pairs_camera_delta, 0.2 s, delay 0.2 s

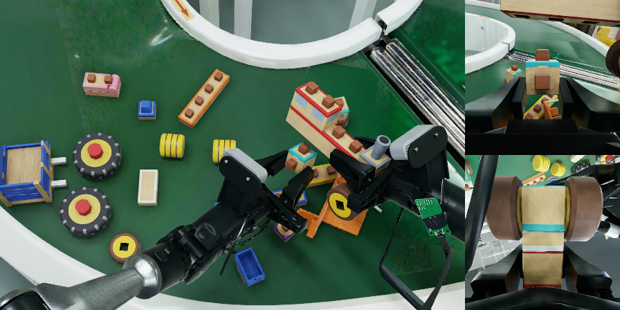R 157 -7 863, -67 -44 60, -74 41 -53, 31. L 101 15 947, 72 -53 44, 69 55 -47, 31. Camera 1019, 0 -43 -90

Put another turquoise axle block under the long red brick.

R: position x=-7 y=+5 z=+5 rotation rx=-1.8 ry=-2.1 rz=-0.9 grip=-31 | L: position x=+0 y=+1 z=+1 rotation rx=+0.1 ry=-0.2 rz=+0.1 grip=-31
